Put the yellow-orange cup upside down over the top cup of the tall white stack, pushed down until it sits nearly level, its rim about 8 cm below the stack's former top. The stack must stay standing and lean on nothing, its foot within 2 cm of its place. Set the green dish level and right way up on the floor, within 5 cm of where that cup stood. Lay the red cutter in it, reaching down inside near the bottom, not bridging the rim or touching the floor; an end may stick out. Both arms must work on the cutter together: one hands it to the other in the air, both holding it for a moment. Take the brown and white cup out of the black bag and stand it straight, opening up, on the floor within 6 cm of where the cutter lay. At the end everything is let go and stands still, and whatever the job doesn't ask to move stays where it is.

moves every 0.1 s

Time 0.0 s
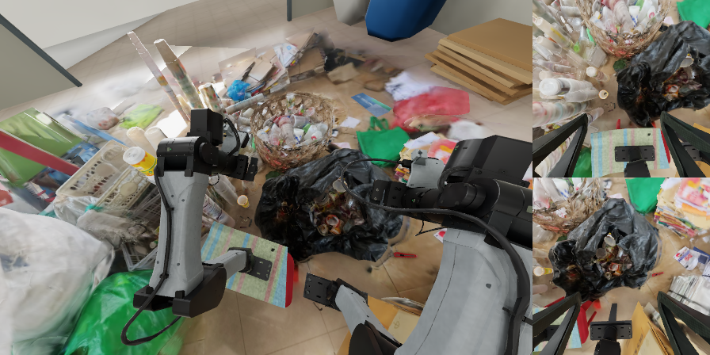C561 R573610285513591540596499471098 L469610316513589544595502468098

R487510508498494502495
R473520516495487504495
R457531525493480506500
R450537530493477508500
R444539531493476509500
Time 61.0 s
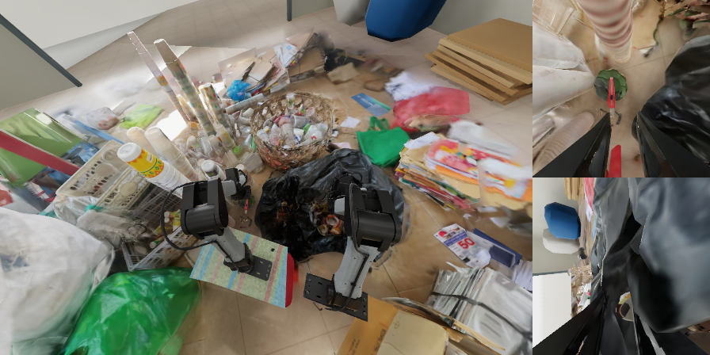C561 R576690343538554576493583445036 L447700329500596528600499502037

hold
hold
hold
R500499499500500500464
R499499499500500500464
R499499498500500500488
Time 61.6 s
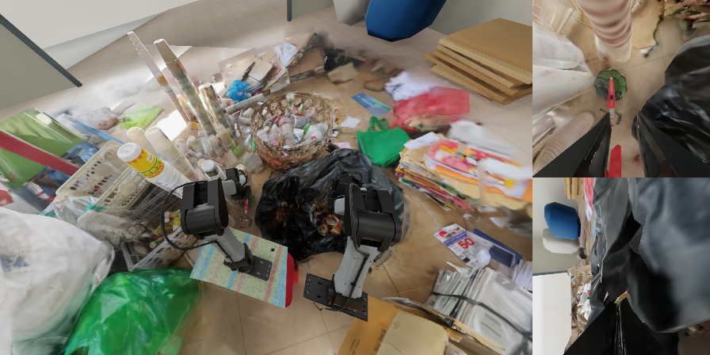C561 R576691342538554575493583444004 L447700329500596528600499502037

R499498498
R494495491
R490491484
R483486472
R478481465
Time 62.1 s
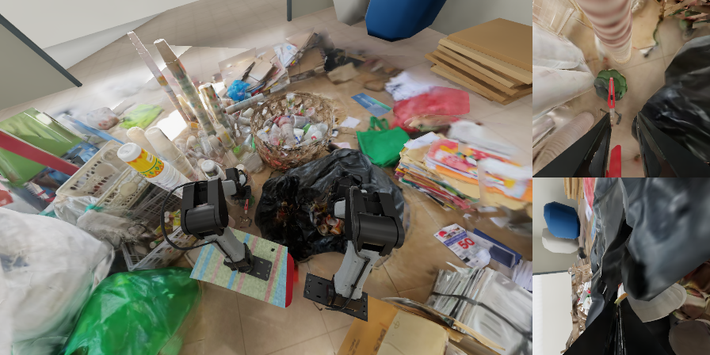C561 R574689338537554575494582444005 L447700329500596528600499502037

R475478462
R476476462
R479474463502503500496
R481472464503503500496
R487467468503504501496
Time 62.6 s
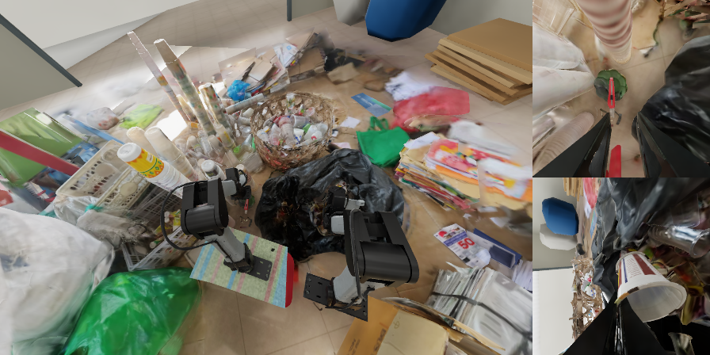C561 R565682323535557574495581441005 L447700329500596528600499502037

R492464470503504501496
R499457480506503497496
R503453487508501492496
R505454492509500487496
R507456492507499483496
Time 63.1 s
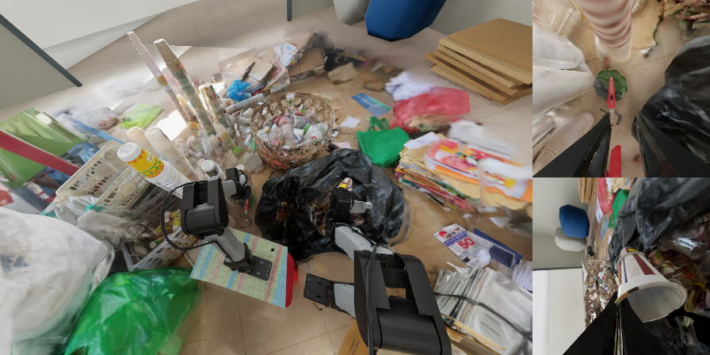C561 R565665319539548579499586448005 L447700329500596528600499502037

R511453490506499479496
R515446490505499476496
R533443484499502474496
R550445479493506472496
R565462476483510480496
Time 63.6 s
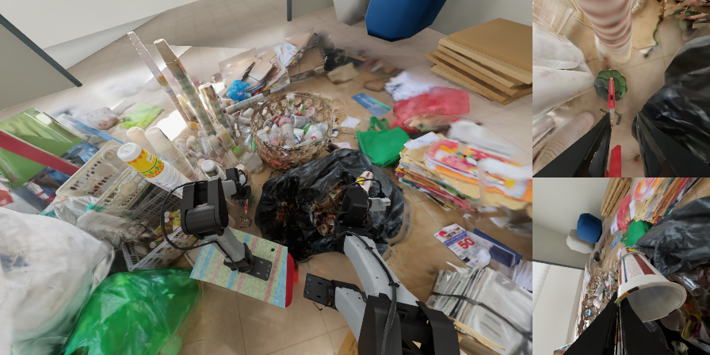C561 R574650315549538578520583447005 L447700329500596528600499502037

R570477476478511488496
R570497472474511497496
R566509472474510503496
R561521470473509509496
R559525469474508512496
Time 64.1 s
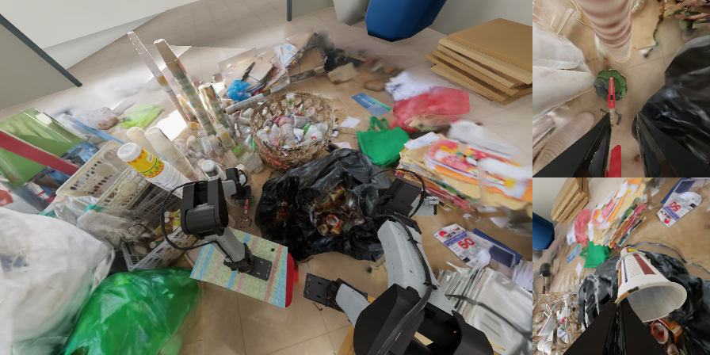C561 R607655299560569540503548412005 L447700329500596528600499502037

R557525467476507513496
R557526467477505514496
R554530465478503516496
R554534465479502517496
R549540465481500520496
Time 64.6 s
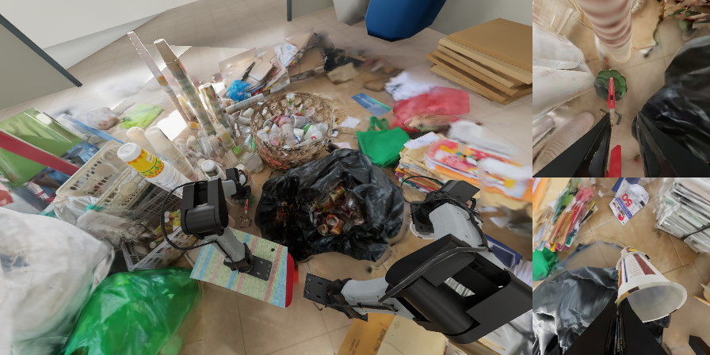C561 R628669284542591507485514402005 L447700329500596528600499502037

R546545466484499522496
R537554470489499525496
R531560475494499528496
R522564481500499529496
R517565485505500527496
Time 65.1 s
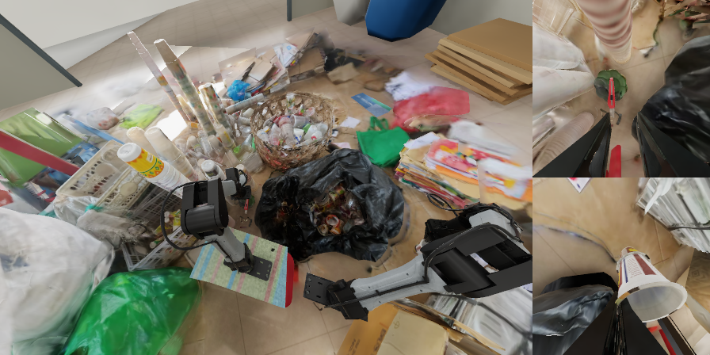C561 R644697268497599487482486403005 L447700329500596528600499502037

R510555491507500522496
R507545495508500517496
R504524502507500509496
R503508505505499503496
R501498506504499500496
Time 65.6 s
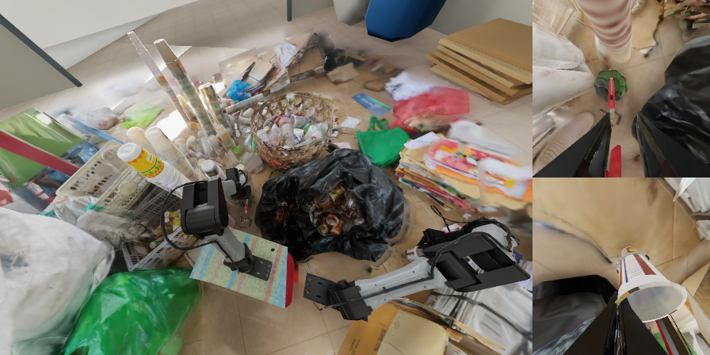C561 R646712264478597492483488402005 L447700329500596528600499502037

R502496505
R500497504
R501497503
R501497502
R501497502
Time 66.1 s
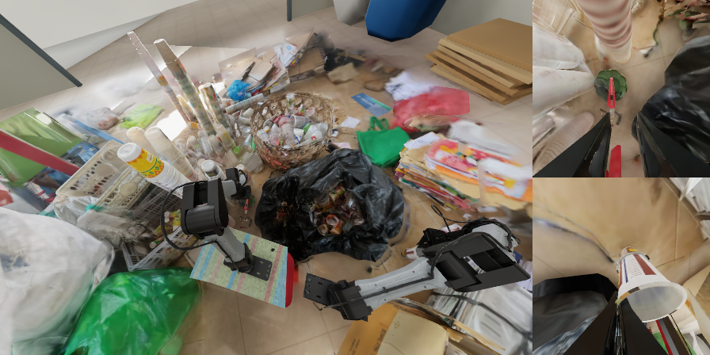C561 R646712265477597493483489402005 L447700329500596528600499502037

R500497502
R500497501
R500497500
R500497500
R500497500
R500498500
R500498500
R501497500
R502497500
R502497501
R502502501
R501509500
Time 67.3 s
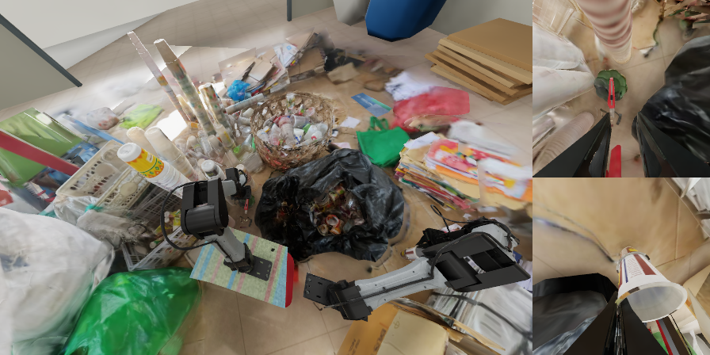C561 R646712265478597494483490402005 L447700329500596528600499502037

R501513500
R498517499
R497519499
R495521498
R493521497498500503496
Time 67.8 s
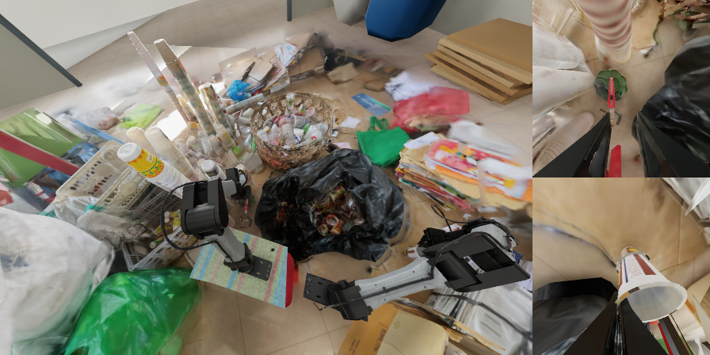C561 R648713266481598495483492402005 L447700329500596528600499502037

R492520497498500503496
R490520496498500504496
R490519496498500504496
R492517496498500504496
R492517497498500504496
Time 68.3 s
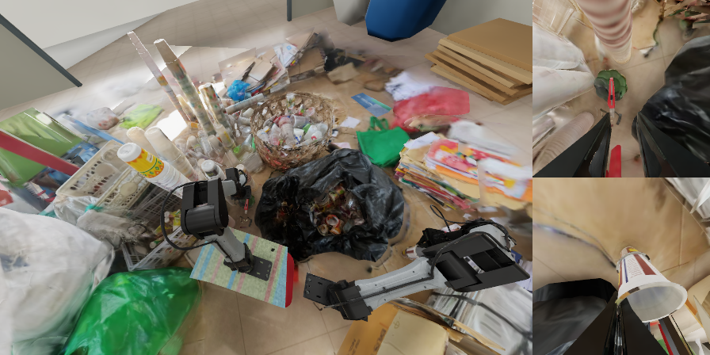C561 R648714265481598495483492402005 L447700329500596528600499502037

R493516497499500503496
R494514497499500503496
R496508498
R498504499
hold
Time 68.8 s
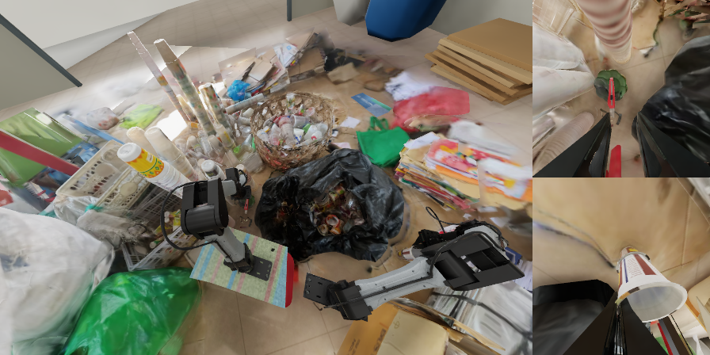C561 R646718265478597494483490402005 L447700329500596528600499502037

R502499501
R502499501
R502499501
R502499501
R502499501
R502499501
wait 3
R501499500500500500524
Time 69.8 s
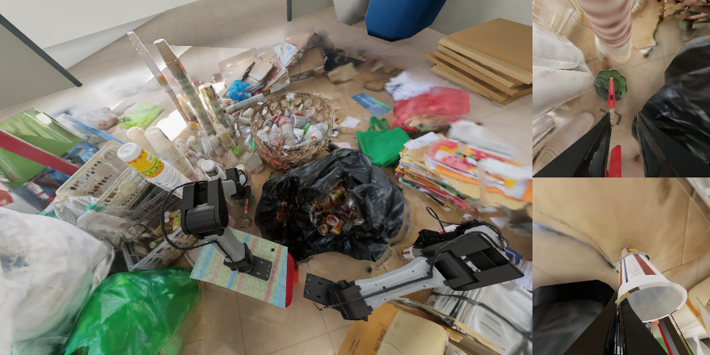C561 R647718265479598494483490402008 L447700329500596528600499502037

R500498500500500500524
R500498500500500500515
R498498499
R498488500
R498478500500500499500
R493463503500500494500
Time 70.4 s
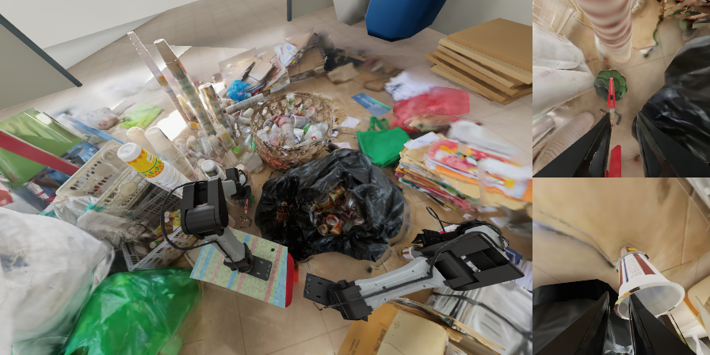C561 R645718264477597494483490402027 L447700329500596528600499502037

R490448507501501489500
R489438512502501482500
R488437516503501477500
R482447513502501479500
R477458507502502481500
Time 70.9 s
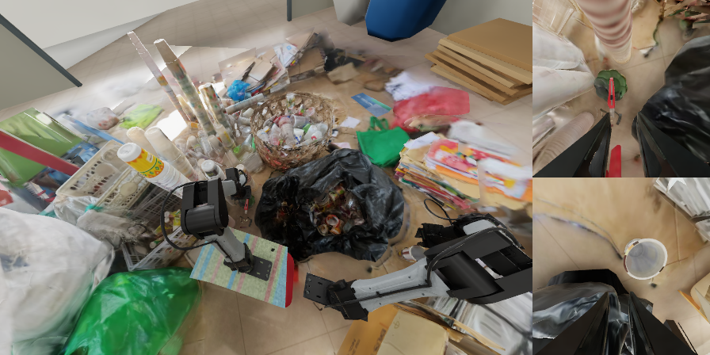C561 R640700269501600500484501401027 L447700329500596528600499502037

R483473501500502488500
R489482497498503494500
R497488497498503496500
R498490497498502497500
R498489498499502497500
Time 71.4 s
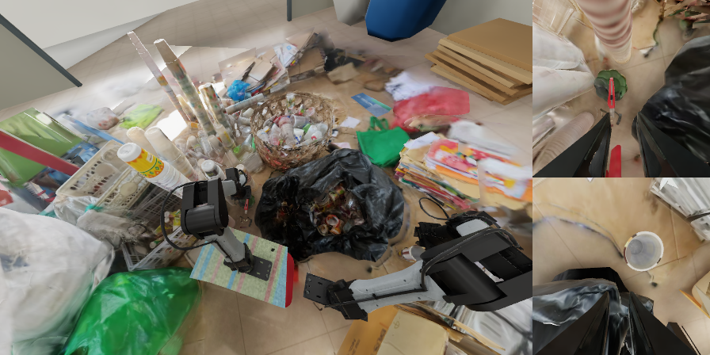C561 R637697269506600500483501401027 L447700329500596528600499502037

R498489499499502497500
R499489500499501497500
R500492501
R500496500
hold
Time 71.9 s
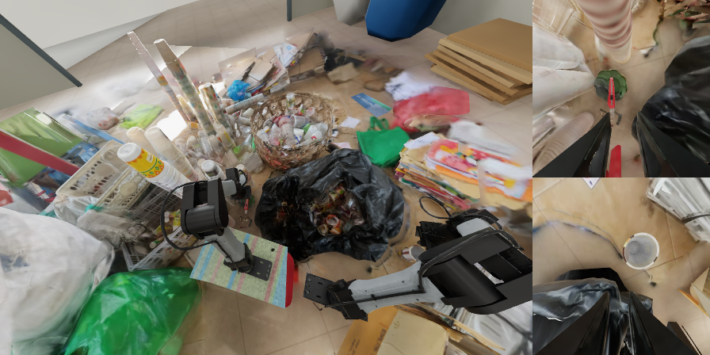C561 R637694269509600499482501402027 L447700329500596528600499502037

hold
hold
hold
hold
hold
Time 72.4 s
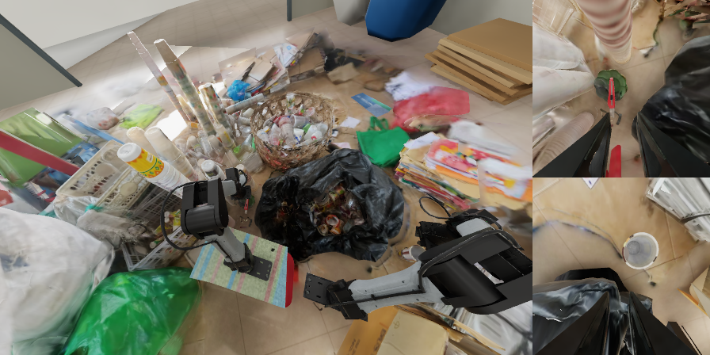C561 R637694269509600499482501402027 L447700329500596528600499502037

hold
hold
hold
hold
hold
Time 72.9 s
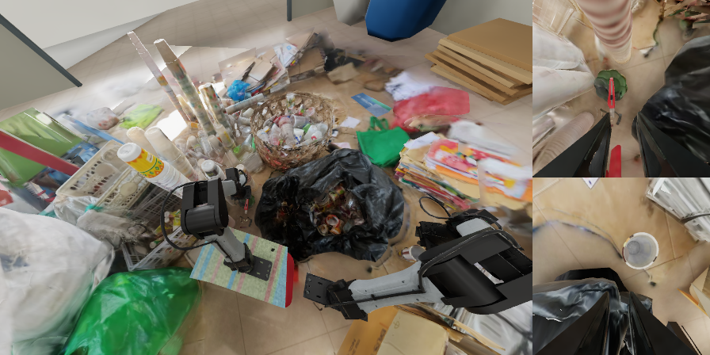C561 R637694269509600499482501402027 L447700329500596528600499502037

hold
hold
hold
hold
hold
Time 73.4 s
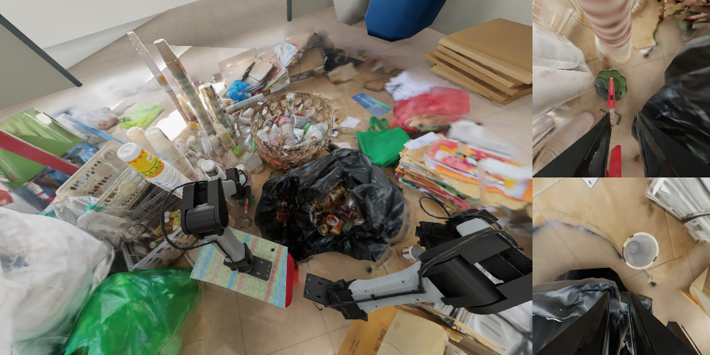C561 R637694269509600499482501402027 L447700329500596528600499502037

done
